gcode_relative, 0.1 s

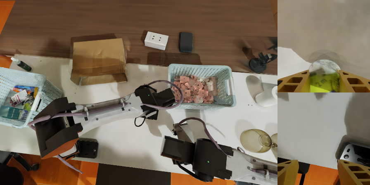R 29 -148 98, -1 -1 -100, 27 -96 1, 49. L 186 7 45, 11 2 -99, -13 -99 -4, 28. Camera 53 0 719, 31 6 -95, 8 -100 -4

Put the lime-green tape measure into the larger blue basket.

T1 G91 G1 X0.0 Y0.0 Z0.0 A0.0 B0.0 C0.0 S49.7
T2 G91 G1 X-2.0 Y7.3 Z22.1 A0.2 B0.2 C0.4 S0.0
